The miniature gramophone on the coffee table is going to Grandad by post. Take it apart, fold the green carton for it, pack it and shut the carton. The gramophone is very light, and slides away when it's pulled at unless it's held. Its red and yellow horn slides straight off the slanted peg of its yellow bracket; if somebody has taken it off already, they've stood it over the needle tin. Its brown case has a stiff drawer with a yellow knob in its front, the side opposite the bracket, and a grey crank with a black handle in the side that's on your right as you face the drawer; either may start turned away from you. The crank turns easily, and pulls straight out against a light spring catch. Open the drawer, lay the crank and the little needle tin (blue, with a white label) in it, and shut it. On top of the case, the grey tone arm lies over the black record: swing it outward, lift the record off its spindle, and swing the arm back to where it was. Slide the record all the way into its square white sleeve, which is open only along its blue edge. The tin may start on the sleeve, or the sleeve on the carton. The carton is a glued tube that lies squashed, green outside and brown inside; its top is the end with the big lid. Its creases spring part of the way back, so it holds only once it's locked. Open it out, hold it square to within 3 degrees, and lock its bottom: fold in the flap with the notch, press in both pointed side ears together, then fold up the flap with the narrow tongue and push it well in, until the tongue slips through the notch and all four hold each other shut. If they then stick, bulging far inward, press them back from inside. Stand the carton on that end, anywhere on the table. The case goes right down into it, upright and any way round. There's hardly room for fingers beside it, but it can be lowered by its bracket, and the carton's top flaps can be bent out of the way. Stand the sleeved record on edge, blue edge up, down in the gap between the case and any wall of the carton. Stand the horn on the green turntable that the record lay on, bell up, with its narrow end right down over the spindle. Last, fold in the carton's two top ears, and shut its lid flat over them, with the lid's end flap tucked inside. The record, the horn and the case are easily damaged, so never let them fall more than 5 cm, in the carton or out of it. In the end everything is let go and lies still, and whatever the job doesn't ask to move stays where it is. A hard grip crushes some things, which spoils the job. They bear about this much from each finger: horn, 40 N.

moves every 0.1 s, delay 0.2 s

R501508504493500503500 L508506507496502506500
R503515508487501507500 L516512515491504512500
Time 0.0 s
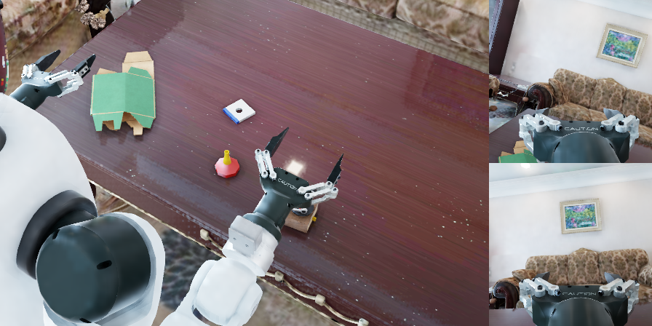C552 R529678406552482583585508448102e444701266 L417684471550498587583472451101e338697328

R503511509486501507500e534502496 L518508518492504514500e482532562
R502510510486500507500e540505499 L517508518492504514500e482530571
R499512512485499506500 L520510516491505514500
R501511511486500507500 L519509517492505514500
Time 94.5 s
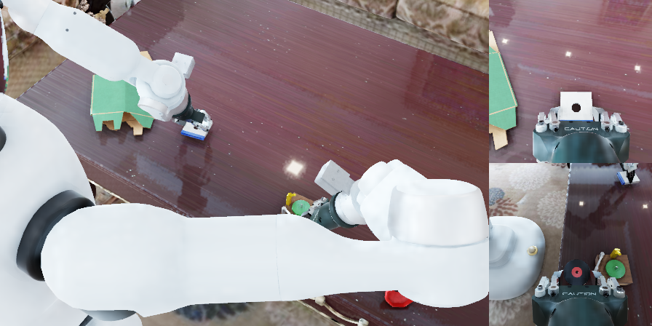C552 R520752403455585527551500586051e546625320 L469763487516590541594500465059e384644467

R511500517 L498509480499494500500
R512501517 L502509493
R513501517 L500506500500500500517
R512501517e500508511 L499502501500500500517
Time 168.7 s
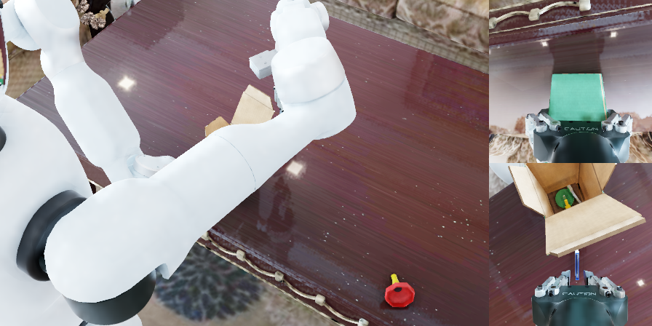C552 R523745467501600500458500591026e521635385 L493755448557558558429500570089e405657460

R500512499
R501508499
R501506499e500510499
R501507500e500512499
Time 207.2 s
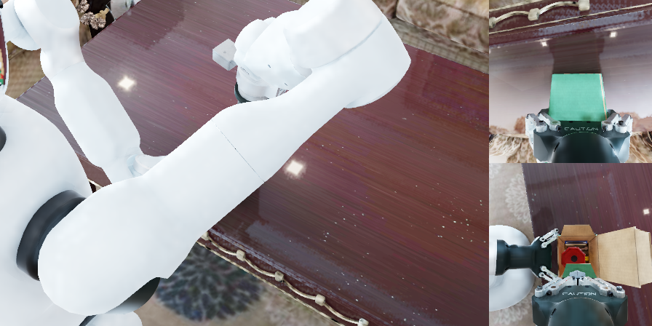C552 R496729441488599512571500571000e526599365 L493755448557558558429500570089e404657460

R480485528
R481493523
R481506521
R484519517e483511523
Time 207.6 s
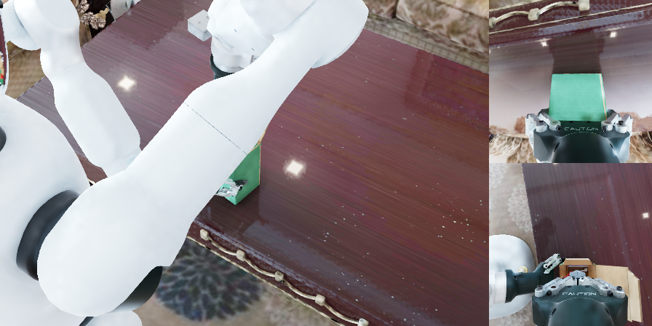C552 R484720453488599512571500571000e515593375 L493755448557558558429500570089e404657460

R500522499e494506510
R518517486
R525513479
R525514475
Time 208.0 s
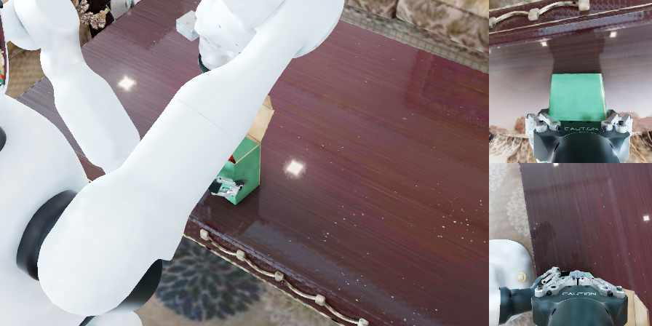C552 R480725457487598513570500571000e511595381 L493755448557558558429500570089e404657460

R516488483
R514465488
R515453502501500500540
R517455506501500500540e489473485
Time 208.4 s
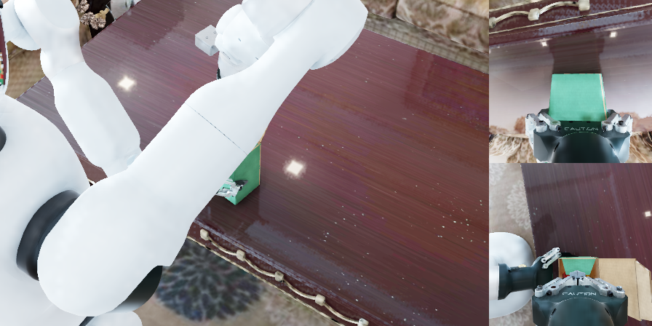C552 R488725449487599511571501571000e515593375 L493755448557558558429500570089e404657460

R522460512501500499540e487478492
R525462517501500498534
R522478517501501499522
R516492516501501499511
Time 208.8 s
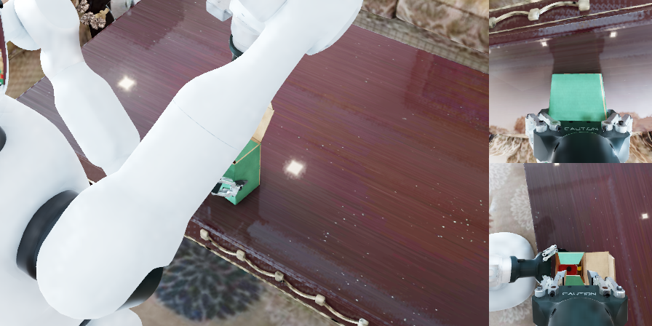C552 R495707451487598511570501571046e512583369 L493755448557558558429500570089e404657460

R512500511
R509501509
R509500508
R507500506
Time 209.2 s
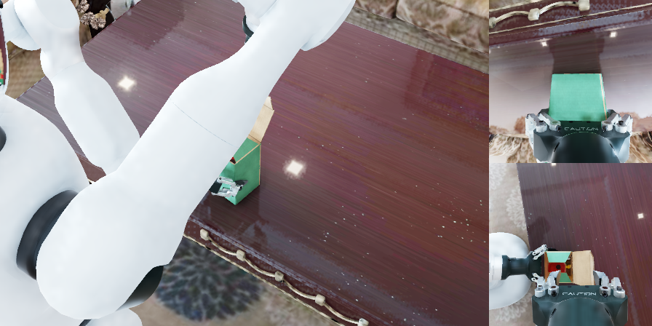C552 R501703456488598512571500571062e511583370 L493755448557558558429500570089e404657460

R506500506
R506501506
R507501505
R505501503
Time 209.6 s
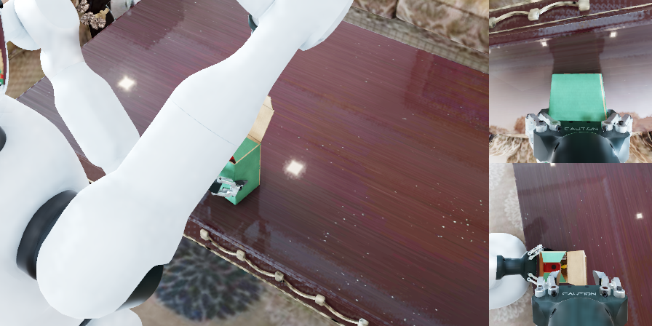C552 R503703459488598512571500571062e511584371 L493755448557558558429500570089e404657460

R503501502
hold
hold
hold
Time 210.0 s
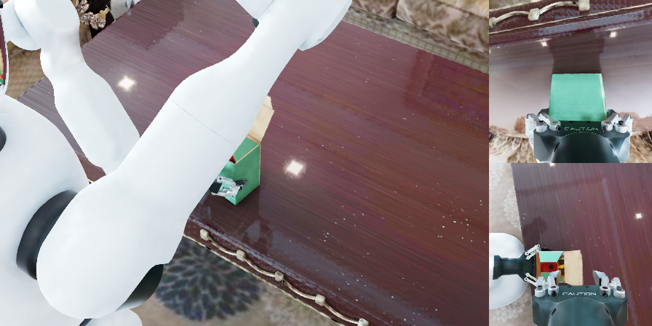C552 R504703460488598512571500571062e511585372 L493755448557558558429500570089e404657460

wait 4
R498515499
R496530497
R494526495
R487518487
R481515482
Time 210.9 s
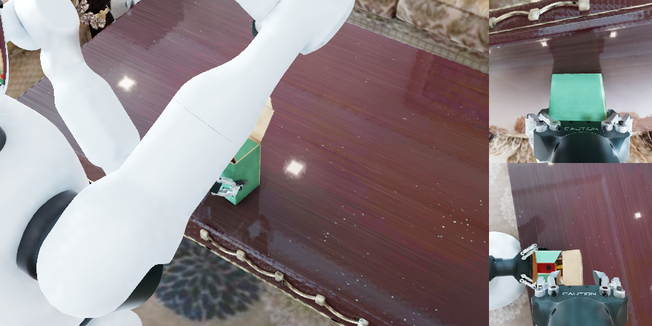C552 R504710460488599512571499571062e512588374 L493755448557558558429500570089e404657460

R482511482
R481508482498500503500
R478509479497500504500
R484507484497500503500
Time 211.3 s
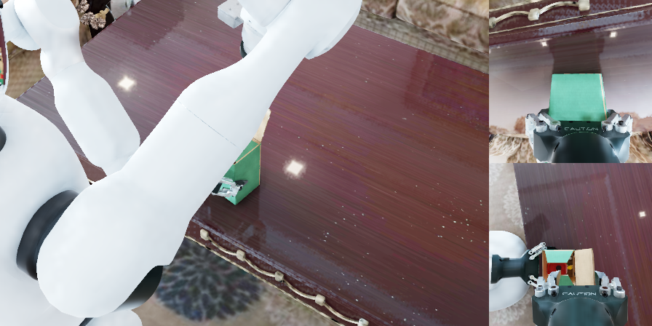C552 R499716454488599512571500571062e513589373 L493755448557558558429500570089e404657460

R484507485496500503500
R481510482495500505500
R485508486496500504500
R488508489496500505500
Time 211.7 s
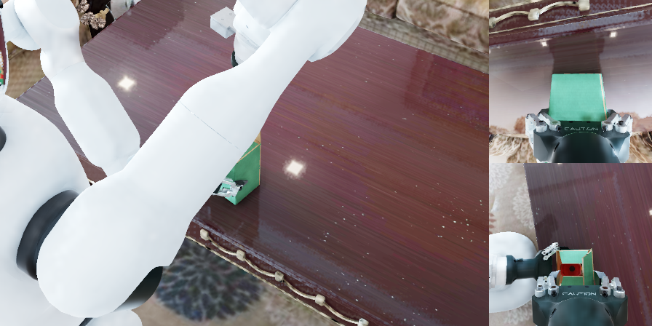C552 R492719447483598507571507570062e514589372 L493755448557558558429500570089e404657460

R487509488495500506500
R491508491496500504500e497503507
R497503498498500502495e494499505
R501500501499500500495
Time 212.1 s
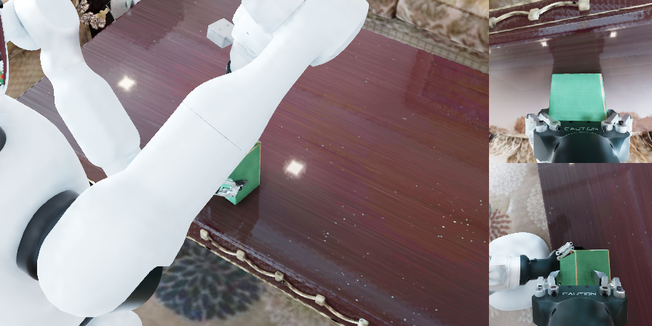C552 R487723443476597501570516570062e515591374 L493755448557558558429500570089e404657460

R503501503505500495493
R503503503511500490495
R503502503513500488494
R503501503513500488494
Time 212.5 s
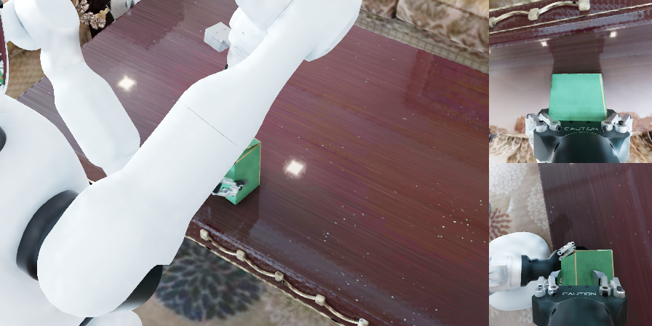C552 R486724442479598503570512570060e513590374 L493755448557558558429500570089e404657460

R503501503513500488489
R502502501512500488491
R497501496504500496504
R493501492497499503506
